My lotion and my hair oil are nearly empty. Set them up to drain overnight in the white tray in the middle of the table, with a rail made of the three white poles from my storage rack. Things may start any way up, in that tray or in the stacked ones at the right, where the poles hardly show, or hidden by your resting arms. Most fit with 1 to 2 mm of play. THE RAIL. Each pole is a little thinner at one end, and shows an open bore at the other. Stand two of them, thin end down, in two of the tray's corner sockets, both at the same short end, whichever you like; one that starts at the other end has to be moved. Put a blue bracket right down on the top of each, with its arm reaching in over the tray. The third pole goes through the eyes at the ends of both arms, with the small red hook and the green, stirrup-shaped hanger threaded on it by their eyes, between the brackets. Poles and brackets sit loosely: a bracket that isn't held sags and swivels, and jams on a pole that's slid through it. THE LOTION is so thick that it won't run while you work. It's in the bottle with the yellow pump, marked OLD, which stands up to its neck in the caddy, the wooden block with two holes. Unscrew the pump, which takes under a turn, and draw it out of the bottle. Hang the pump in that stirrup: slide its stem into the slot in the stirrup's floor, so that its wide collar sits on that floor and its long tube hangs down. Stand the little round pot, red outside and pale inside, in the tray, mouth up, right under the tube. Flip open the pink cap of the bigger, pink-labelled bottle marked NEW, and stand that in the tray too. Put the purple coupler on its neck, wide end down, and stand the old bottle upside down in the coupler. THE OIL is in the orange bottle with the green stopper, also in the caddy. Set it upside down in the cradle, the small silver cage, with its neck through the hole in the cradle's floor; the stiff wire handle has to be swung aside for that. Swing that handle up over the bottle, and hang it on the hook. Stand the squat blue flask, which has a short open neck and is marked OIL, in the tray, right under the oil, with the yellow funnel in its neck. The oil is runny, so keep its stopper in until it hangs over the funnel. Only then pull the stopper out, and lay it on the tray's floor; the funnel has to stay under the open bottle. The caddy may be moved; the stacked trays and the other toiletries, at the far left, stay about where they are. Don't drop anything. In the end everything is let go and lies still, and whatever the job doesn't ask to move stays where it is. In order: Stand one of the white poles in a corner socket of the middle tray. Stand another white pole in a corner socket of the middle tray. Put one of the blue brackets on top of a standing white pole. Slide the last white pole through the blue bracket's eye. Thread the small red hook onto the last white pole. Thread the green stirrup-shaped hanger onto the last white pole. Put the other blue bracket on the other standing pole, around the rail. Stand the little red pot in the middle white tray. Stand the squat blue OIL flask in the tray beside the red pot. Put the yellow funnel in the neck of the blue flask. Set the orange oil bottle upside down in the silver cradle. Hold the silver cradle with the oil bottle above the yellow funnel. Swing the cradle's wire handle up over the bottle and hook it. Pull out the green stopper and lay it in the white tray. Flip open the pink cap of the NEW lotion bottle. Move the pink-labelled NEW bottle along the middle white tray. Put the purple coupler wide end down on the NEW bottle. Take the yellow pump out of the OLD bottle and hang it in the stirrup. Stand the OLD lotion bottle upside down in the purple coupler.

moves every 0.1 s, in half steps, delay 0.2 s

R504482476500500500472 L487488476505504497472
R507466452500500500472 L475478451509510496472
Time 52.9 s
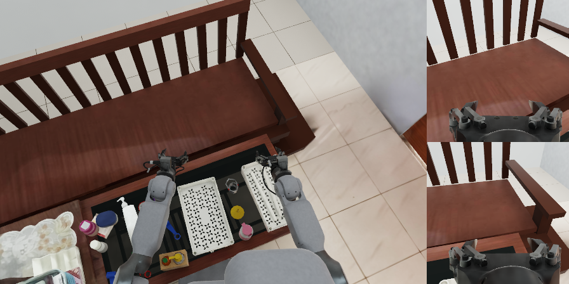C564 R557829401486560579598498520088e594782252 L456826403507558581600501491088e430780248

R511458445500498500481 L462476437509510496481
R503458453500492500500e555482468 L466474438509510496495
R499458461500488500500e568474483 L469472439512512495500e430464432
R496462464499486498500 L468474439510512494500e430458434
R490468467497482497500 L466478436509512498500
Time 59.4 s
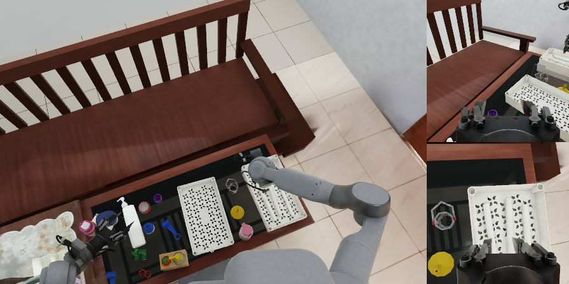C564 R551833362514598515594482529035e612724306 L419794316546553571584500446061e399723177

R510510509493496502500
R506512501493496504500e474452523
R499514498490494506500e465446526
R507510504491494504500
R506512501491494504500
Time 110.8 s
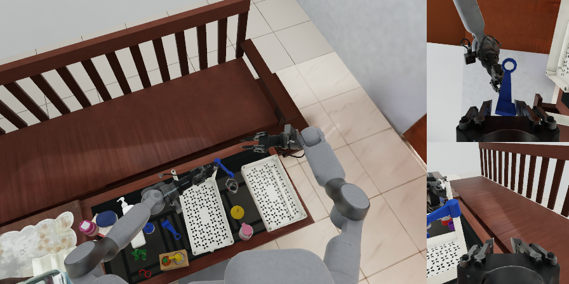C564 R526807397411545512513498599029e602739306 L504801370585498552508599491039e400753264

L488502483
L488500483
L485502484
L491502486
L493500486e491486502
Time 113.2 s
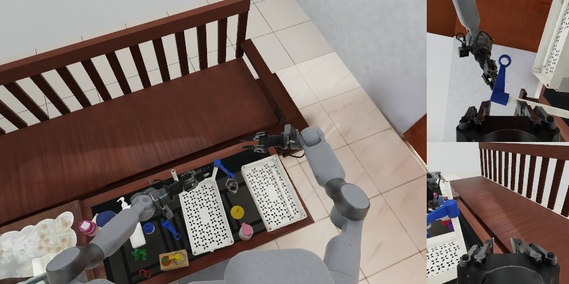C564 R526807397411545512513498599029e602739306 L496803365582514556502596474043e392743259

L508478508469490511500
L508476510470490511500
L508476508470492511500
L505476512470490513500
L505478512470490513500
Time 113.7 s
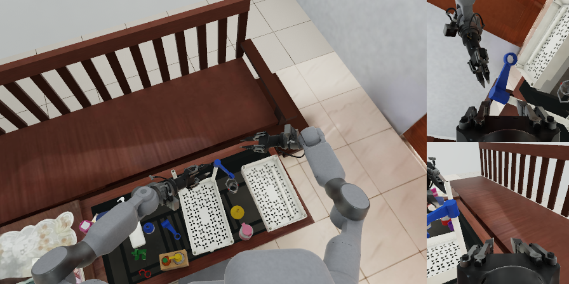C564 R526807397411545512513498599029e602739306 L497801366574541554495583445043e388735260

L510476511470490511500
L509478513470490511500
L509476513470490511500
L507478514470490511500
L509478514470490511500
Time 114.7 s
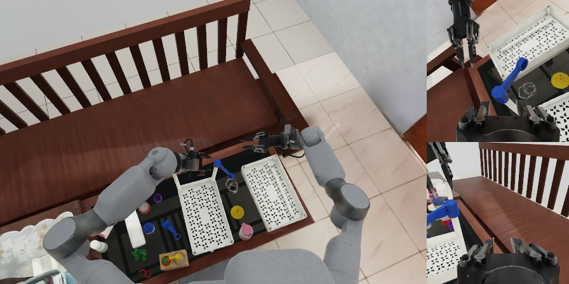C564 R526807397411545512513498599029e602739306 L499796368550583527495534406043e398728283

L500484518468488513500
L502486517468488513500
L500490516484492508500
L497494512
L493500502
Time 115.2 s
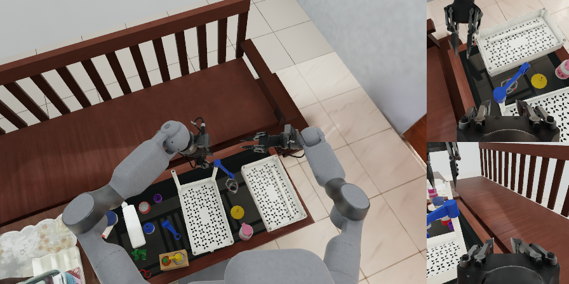C564 R526807397411545512513498599029e602739306 L500793370539592508500508400043e408723296

L495500503
L497498503
hold
hold
hold
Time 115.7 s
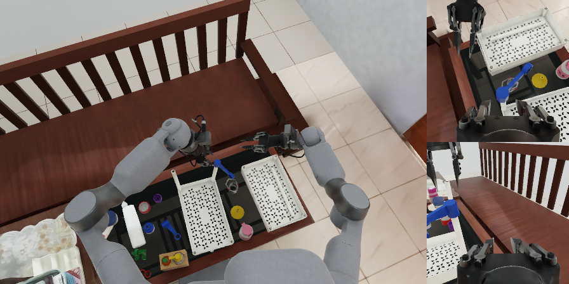C564 R526807397411545512513498599029e602739306 L500793370539592508501508400043e410722297

hold
L508520502
L516536504
L516538500
L513532499500500498500
L512526503
L511524498e505502503
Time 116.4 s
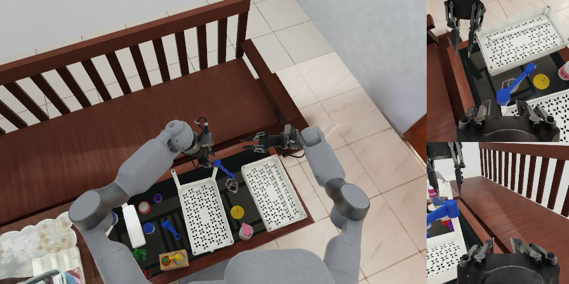C564 R526807397411545512513498599029e602739306 L502799371539592508502508400043e411724298

L510518500e505496505
L506516501
L508512502
L510512500
L508516500
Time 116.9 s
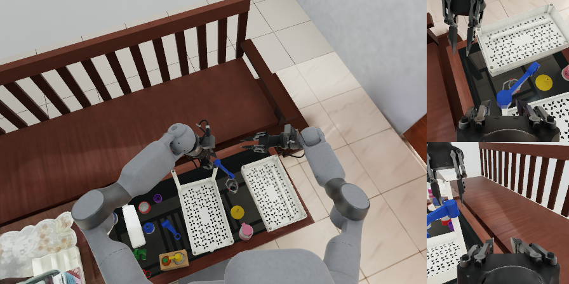C564 R526807397411545512513498599029e602739306 L503803372539592508502508400043e412725298

L506514499
L504508499500500500460
L502504499500500500460e500492502
L502504499500500500469e500492502
L500502500502502500475
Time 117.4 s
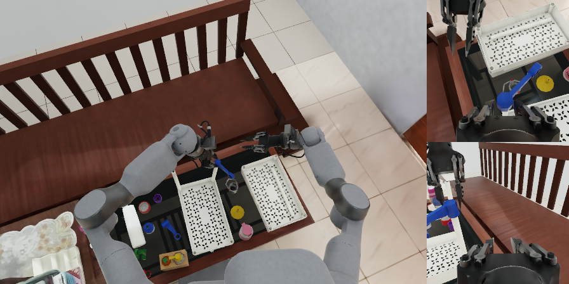C564 R526807397411545512513498599029e602739306 L505805372540591508502508400029e413726299

L500502500502502500475
L500502500500500500475
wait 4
R520512478495510495505 L497500497498512500490
R537522458492518490505 L493500496496522499490
R540528436492516490500 L492500498496522499490
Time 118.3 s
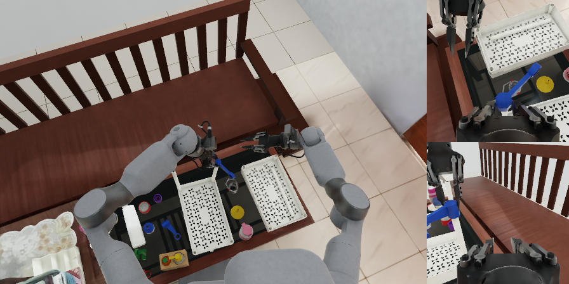C564 R527808397412545514515499599030e604738304 L505805371540591507500508400026e414725300

R520522433491516494500 L492498500496522499490
R522522433492518492500 L492498498494524499490
R530524435492518492500 L492498500494524499490
R528522437491516494500 L492498500496524499490
R530526437490518491500 L492496500496524499490e525476523
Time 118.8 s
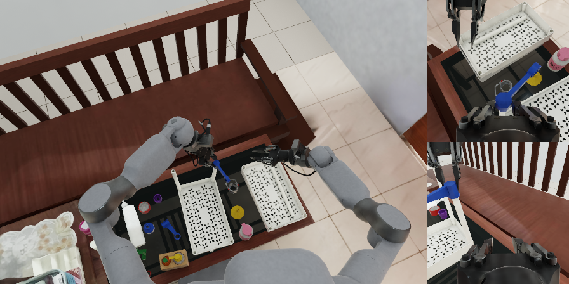C564 R540814385421555528535503594034e627735288 L503805369542591494478504403026e417723303

R533526440490518491500 L494496501494524499490e527474523
R531524440492518492500 L493496502498512500490
R533524440490520491500e534490442 L499496504
R532524438490518491500e530490445
R530522444492518492500 L502496499e502480507
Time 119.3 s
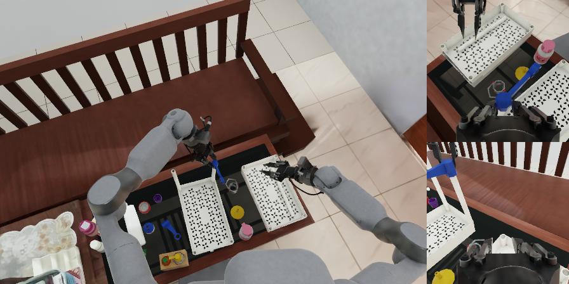C564 R551821372433564537553506585034e639730273 L501805369541590484461502408026e423719307

R533524442492520492500 L502496499e504474507
R533524442492520492500
R533524442490520491500
R534524442490520491500
R535526441492518492500
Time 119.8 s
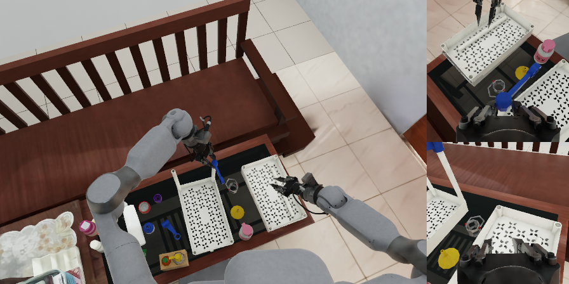C564 R562827359447573544569507572034e646725261 L501805369541590485462502408026e422716307

R535528441490520491500 Le504478507
R537528441490520491500 Le506476508
R534524442492520492500 L496502501
R537526441490520491500 L502500500
R533526442490520491500
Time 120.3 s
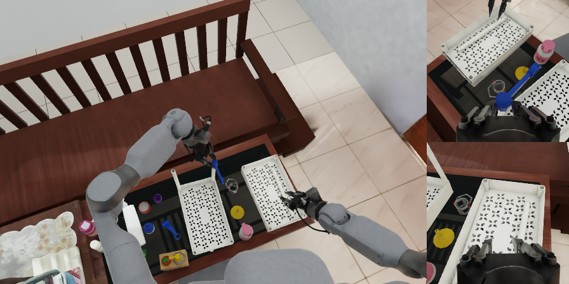C564 R573834346463580547583505556034e649720254 L501805369541590485462502408026e422714308

R533524448492518492500
R517516463495510497500 Le507480506
R515512471495508497500 Le507478506
R519512474495510495500 L495500503
R515514471495510495500
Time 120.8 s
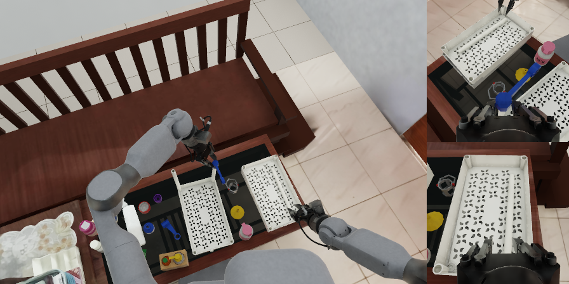C564 R582839334476585547590502543034e650717250 L502805369542589484461502408026e423712308

R510510476497508497500
R509508482498506500500
R510508484498504500500
R508508483497504497500 Le507484506
R508506485497504497500 Le507482506
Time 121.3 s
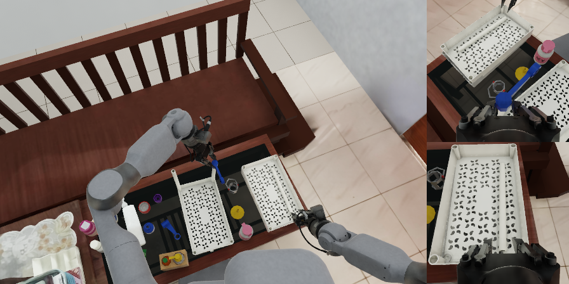C564 R586842330482587546593500536034e651716249 L501805369541590484461502408026e423711309

R503506486498504500500
R505506487498504500500
R502504490
R499502494
R499502496
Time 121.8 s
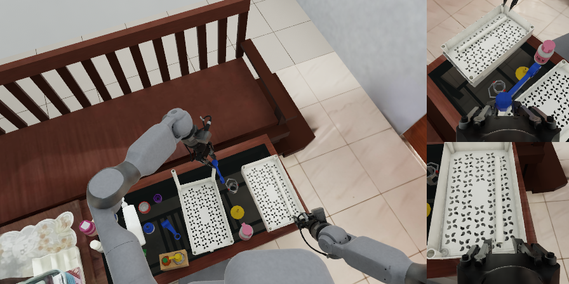C564 R588843327485588545595499532034e651716248 L501804369541590485461502408026e423709309

hold
hold
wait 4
R496520509
R494534517
R494532515
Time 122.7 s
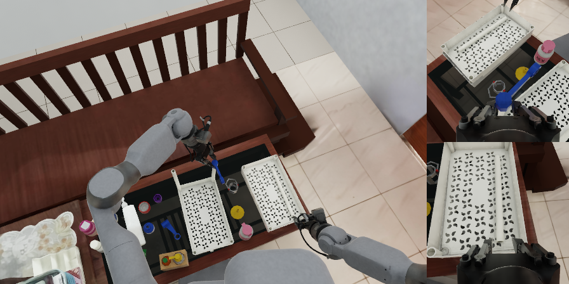C564 R588844327485588545595500532034e650717249 L501805369542590484462502408026e423709309

R497526514
R495526513
R495522511
R498518510
R496514507
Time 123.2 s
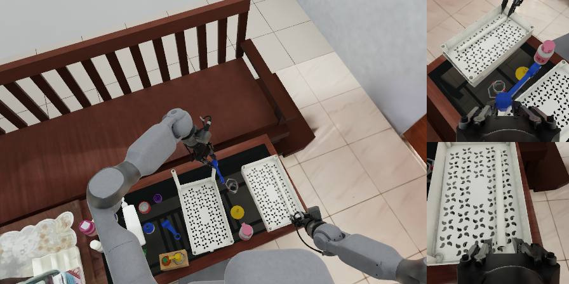C564 R586851330485588545595500532034e649723252 L501805369542590484462502408026e423709309

R496514507
R498514508
R496514509
R496510507
R497504503500500500466
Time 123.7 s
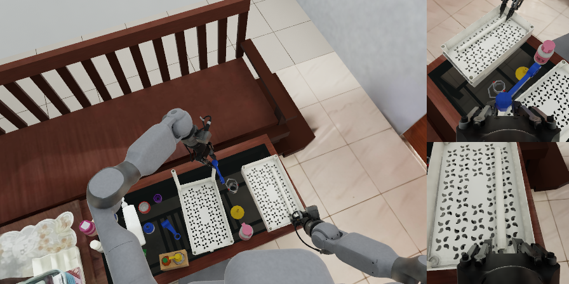C564 R586854332485588545595500532034e648726253 L501805369542590484462502408026e423709309

R500500502500500500466
R498500501500500500478
R498500501500500500486
R498500501500500500486
R500500502500500500486
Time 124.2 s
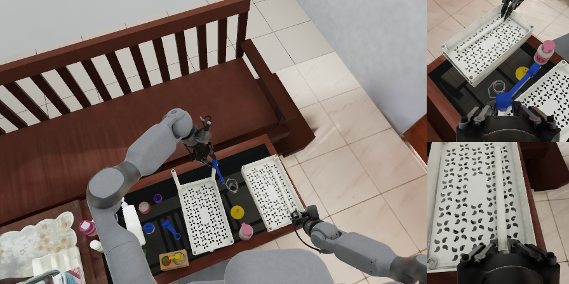C564 R586855332485588545595499532015e648726253 L501804369542590484462502408026e423709309

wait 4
R499472504500496498490
R496442507500492498490
R490434522504480499490
R482446531506470499490
R485454536509466498490
R487454538509466496490
R491458537507466496490
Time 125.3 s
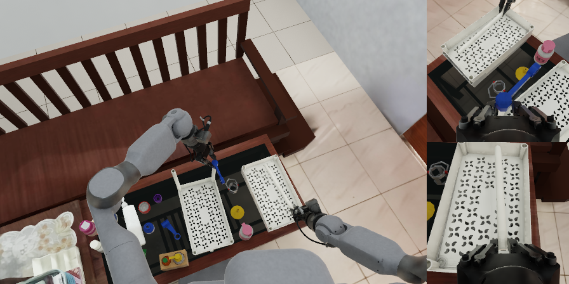C564 R582843337477587543586497551015e649720253 L501804369542590484462502408026e423709309

R489456538507464498490
R493456539507466496490
R493458539509466496490
R489458538509464496490
R489458538507464496490
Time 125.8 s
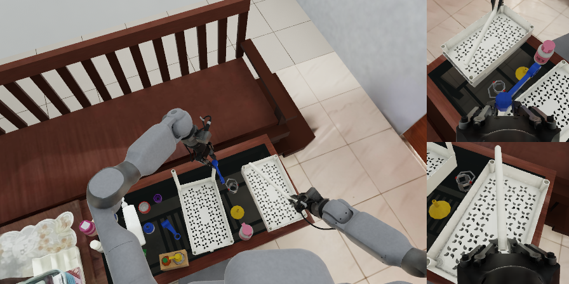C564 R579833344467586539567492574015e649718255 L501804369542590484462502408026e423709309

R484456539507466498490
R486456540509466498490
R489458538509464498490
R489458538507464496490
R488456540507466496490
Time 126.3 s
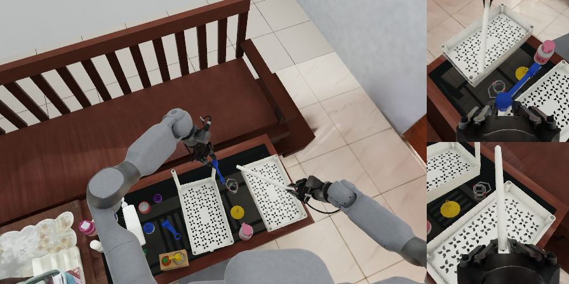C564 R574822353456585530535485593015e648717260 L501804369542590484462502408026e423709309

R486456540509466498490
R489458538509466498490
R489458538507464496490
R488458540507464496490
R488458540509466498490
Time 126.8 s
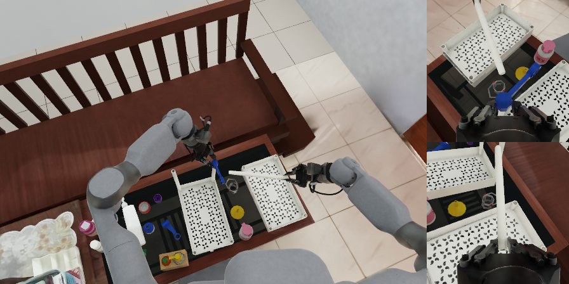C564 R570813360451585520505479598015e645718269 L501804369542590484462502408026e423709309

R491460539507466498490e473512545
R491458539507466496490e469512550
R493474527505482497490
R503492511
R506502499
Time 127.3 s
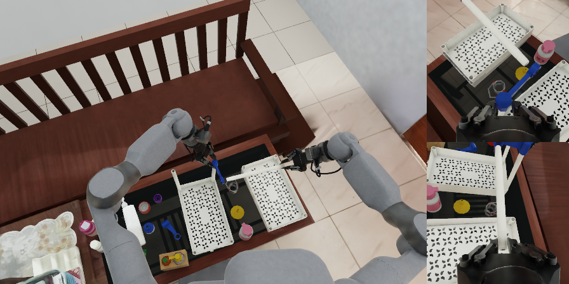C564 R566802370448585509474473593015e638720280 L501804369542590485462502408026e423709309

R504502499
R504502499
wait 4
R491500496
R479498493500498500490
R471498491
R469500492
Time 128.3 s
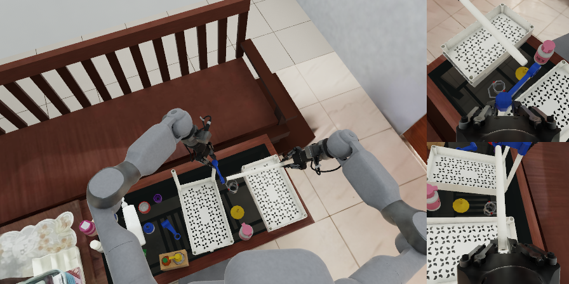C564 R565802369449585509473474593015e638720281 L501804369542590485462502408026e423709309

R469500492
R469500492
R469500491
R469502491
R458502488
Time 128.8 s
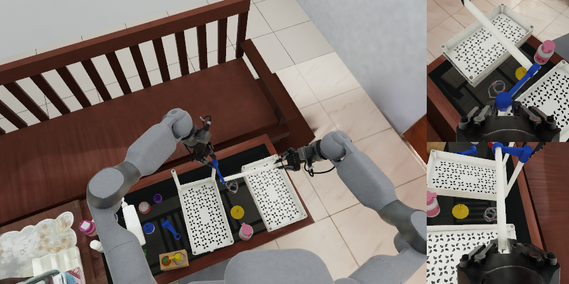C564 R559802368449585509473474593015e637721282 L501804369542590485462502408026e423709309

R444502484
R433500480
R431500479
R429500477
R429500477
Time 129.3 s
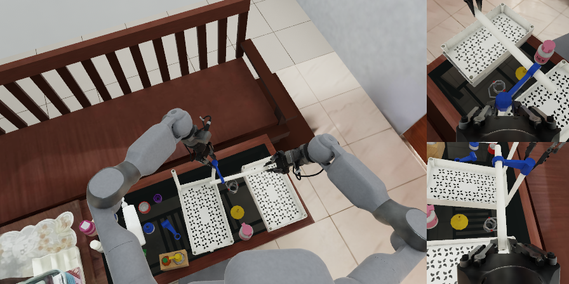C564 R546802364449585509473474593015e635722284 L501805369542590485462502408026e423709309

R429500477
R431502477
R458502486
R462500487e488518507
R460502488e486520509
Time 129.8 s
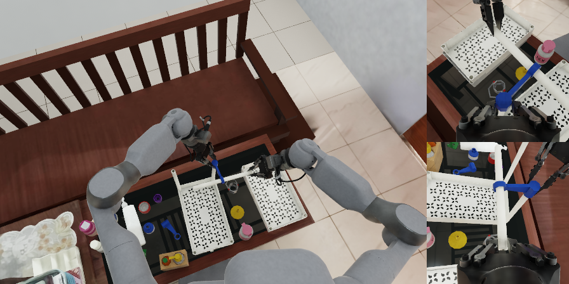C564 R530802360448585509473474593015e631725288 L501805369542590484462502408026e423709309

R450500484
R473498491
R479500493
R477500492
R475500492
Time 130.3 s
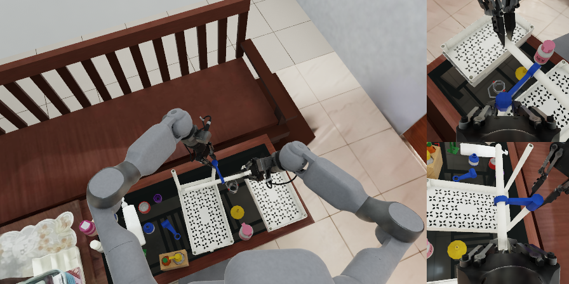C564 R524802358449585509473474593015e629727290 L501805369541590484462502408026e423709309

R481500493
R483502494
R481502493
R481502493
R483500494
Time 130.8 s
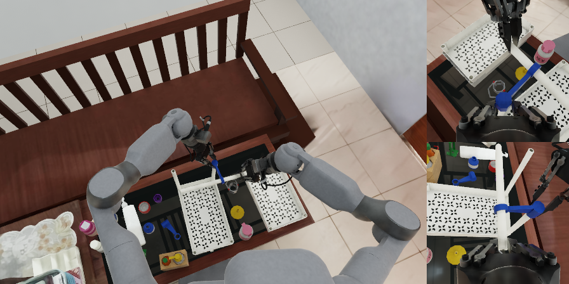C564 R519802356449585509473474593015e627728291 L501805369541590484462502408026e423709309

R491500496
R495500497
R496502499
hold
hold
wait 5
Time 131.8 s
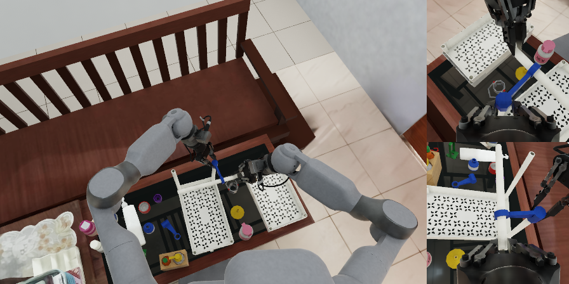C564 R517802356448585509473474593015e626729292 L501805369542590484462502408026e423709309

L500500500500500500519
L500500500500500500519
L500500500500500500516
L500502500500500500505
hold
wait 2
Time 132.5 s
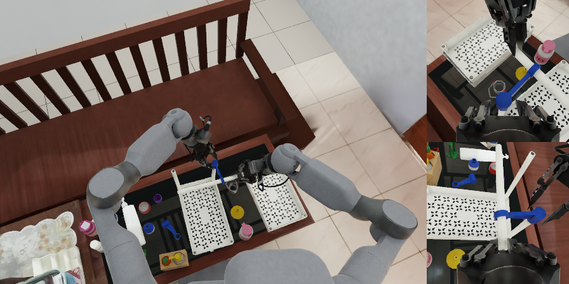C564 R517802355449585509473474593015e626729292 L501804369542590485462502408043e423708309

L493484502
L485470504
L477450511
L472440514
L454454512504492501494
L436474511506486501494e448468469
L423486504506482501500e440472461
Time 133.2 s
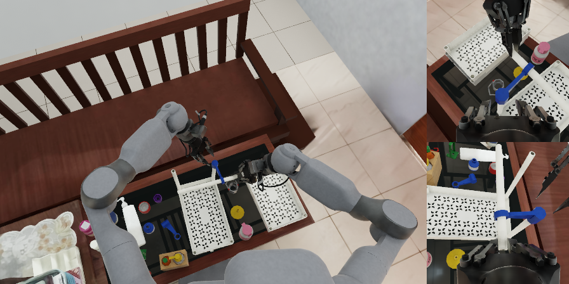C564 R517802355449585509473474593015e626729292 L496794371542590486463503407042e419704307

L451490500504488501500
L453490499504490499500
L444486501506486499500
L423484504508482502500
L450490502506488501500
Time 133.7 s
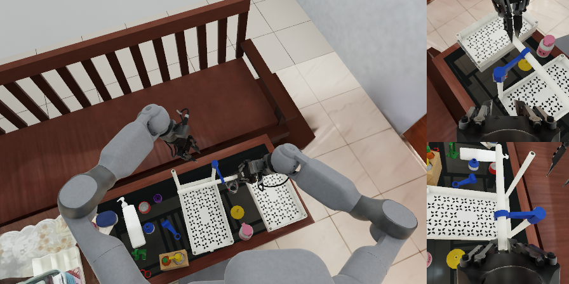C564 R517802355449585509473474593015e626729292 L482792372543590495474507404038e409700300

L455490499504488501500
L442488500506486501500
L422484506508482502500
L450490502504488501500
L454490501504490499500
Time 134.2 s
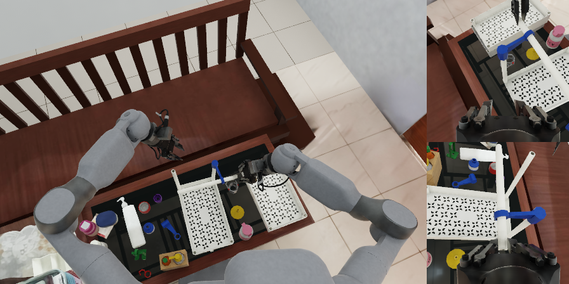C564 R517802355449585509473474593015e626729292 L465788374542591507488513402038e398697289

L442488502506486499500
L421484504508480502500
L452488503506488501500
L456490502504490499500
L442488502506486499500
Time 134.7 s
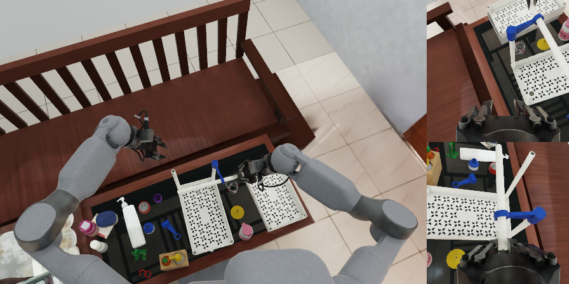C564 R517802355449585509473474593015e626729292 L452786375540590516499518402038e391697281

L423484504508482500500
L452488501506488501500
L453490497504488501500
L442488494506484499500
L423488494508478500500
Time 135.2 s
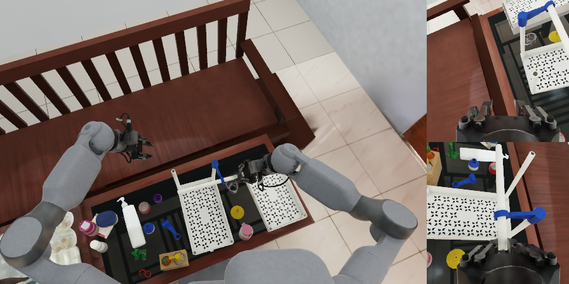C564 R517802355449585509473474593015e626729292 L439783376538589525510523403038e385697270

L428494485508478500500
L433496478506480499500e475516434
L434498474506480499500e479516435
L440502469507478498500
L440508461505478497500
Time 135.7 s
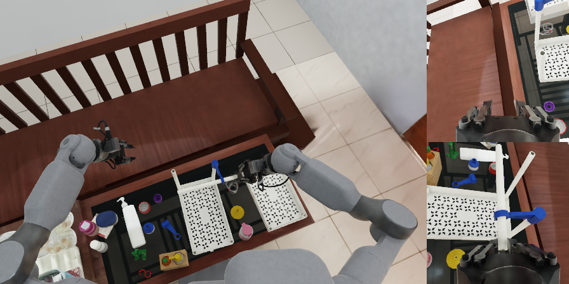C564 R517802355449585509473474593015e626729292 L422781374532587538527530408038e380698258

L440510457505478497500
L466506471502486499500
L467508467502486499500
L456508463507482498500
L436514450505476497500
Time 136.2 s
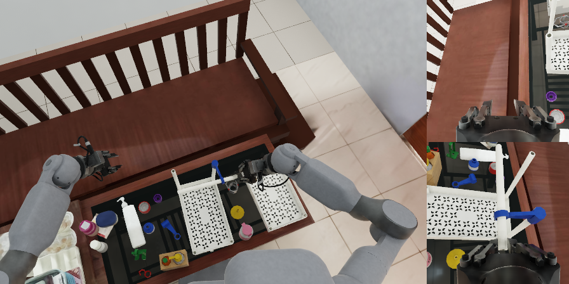C564 R517802355449585509473474593015e626729292 L408782367526584547543534416038e377700242

L463512464500486498500
L467510467502486499500
L454510462505480497500
L438516448505476497500
L463512466502486499500
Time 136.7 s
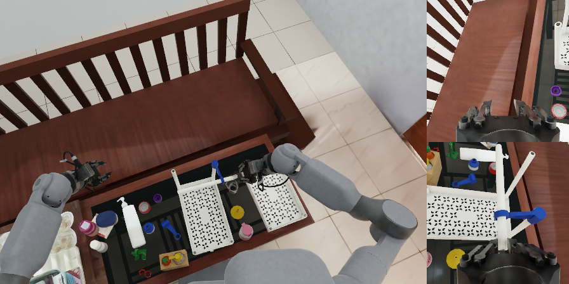C564 R517802355449585509473474593016e626729292 L395783358519581556558537427038e376700227

L468512463502486499500
L459512457505480497500
L446520444503476497500
L456526442503474497500
L466530438503474497500
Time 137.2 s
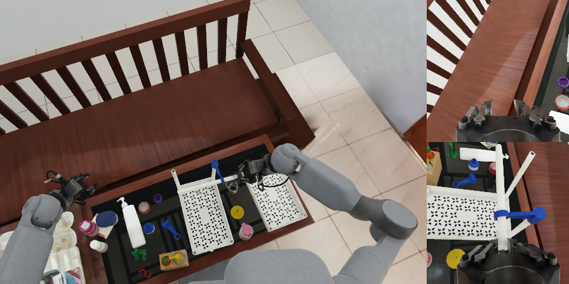C564 R517802355449585509473474593016e626729292 L384785350511578562569539439038e378699215

L475530441501478496500e513480454
L484534440501476494500e514476458
L491536436503476495500
L496540433501478494500
L503542435501478494500
